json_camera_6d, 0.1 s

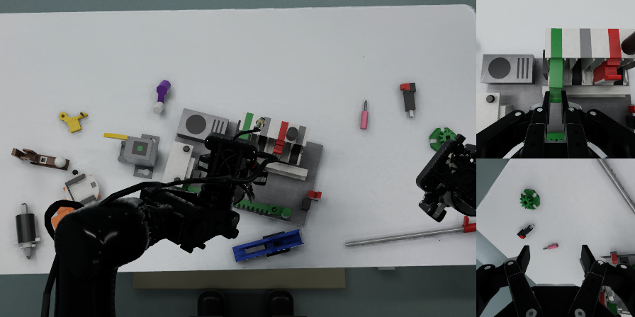R 367 29 1056, 0 -16 99, -59 80 13, 72. L 0 -1 1146, 14 -30 94, 97 25 -6, 17. Camera 1243, 0 -21 -98
{"right": {"position": [0.367, 0.029, 1.056], "rotation": [0.809, 0.581, 0.091, -0.588, 0.799, 0.128], "gripper": 0.072}, "left": {"position": [0.000, -0.001, 1.146], "rotation": [0.213, -0.921, -0.327, 0.968, 0.245, -0.061], "gripper": 0.017}}

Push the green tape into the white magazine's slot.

{"right": {"position": [0.367, 0.029, 1.056], "rotation": [0.809, 0.581, 0.092, -0.588, 0.799, 0.128], "gripper": 0.073}, "left": {"position": [0.000, -0.001, 1.146], "rotation": [0.213, -0.921, -0.326, 0.968, 0.245, -0.061], "gripper": 0.000}}
